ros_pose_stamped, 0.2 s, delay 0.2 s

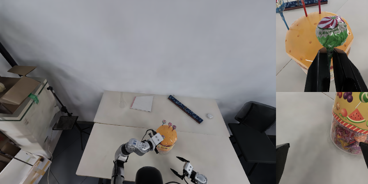R 213 -199 109, 55 80 -24, 83 -55 8, 81. L 304 -84 261, 55 -73 -41, -83 -55 -14, 4. Camera -57 64 1064, 69 2 -72, 6 -100 3
right_pose: {position: {x: 0.2127, y: -0.1987, z: 0.1091}, orientation: {x: -0.680, y: -0.395, z: -0.559, w: 0.264}}
right_gripper: {position: 0.0808}
left_pose: {position: {x: 0.3042, y: -0.0838, z: 0.2612}, orientation: {x: 0.722, y: -0.430, z: 0.503, w: 0.204}}
left_gripper: {position: 0.0042}

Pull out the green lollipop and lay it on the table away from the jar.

left_pose: {position: {x: 0.2962, y: -0.0329, z: 0.2359}, orientation: {x: 0.748, y: -0.459, z: 0.444, w: 0.181}}
left_gripper: {position: 0.0000}
